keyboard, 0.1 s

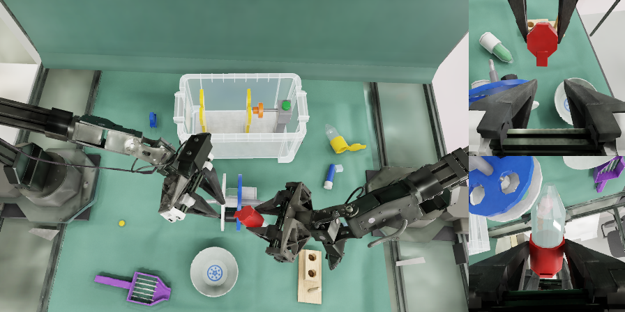R 52 716 167, -73 66 15, -33 -15 -93, 37. L -26 691 191, 72 57 -40, -33 -22 -92, 28. Camera 924, 1 92 40, 100 -1 0

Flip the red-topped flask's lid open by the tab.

R> x36 L> f1 s1
